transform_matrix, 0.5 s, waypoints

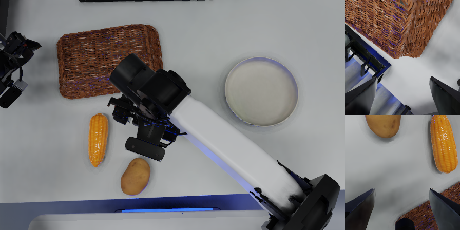R 276 30 136, -1 24 -97, 34 91 22, 61. L 449 299 139, 59 -32 -74, -32 75 -58, 62. Camera 130 -33 788, 24 0 -97, -2 -100 -1
right matrix: -0.939 0.343 -0.007 0.276 0.332 0.913 0.236 0.030 0.088 0.220 -0.972 0.136; gripper: 0.061
left matrix: -0.741 -0.317 0.592 0.449 -0.579 0.749 -0.323 0.299 -0.341 -0.582 -0.738 0.139; gripper: 0.062

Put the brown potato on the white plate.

right matrix: -0.910 0.416 0.010 0.179 0.416 0.909 0.036 0.052 0.006 0.037 -0.999 0.118
left matrix: -0.741 -0.315 0.593 0.449 -0.578 0.749 -0.324 0.299 -0.342 -0.583 -0.737 0.139; gripper: 0.061
